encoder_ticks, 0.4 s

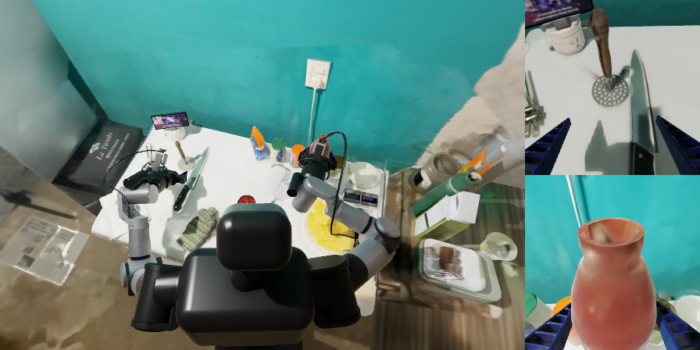R joints -44 -55 38 -122 2 87 -14, 545 -287 205, 90 -31 -31, -32 -95 0, 84. L joints -22 31 18 -103 43 72 106, 533 327 101, 77 -21 -60, -27 -96 -1, 103. Camera -122 -38 1167, 50 -1 -87, -2 -100 0
1548,1423,2475,656,2074,3037,1891,84,1798,2398,2252,879,2534,2862,3251,103

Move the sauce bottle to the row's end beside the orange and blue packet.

1543,1488,2532,520,2109,3104,1846,43,1798,2398,2252,879,2534,2862,3251,103
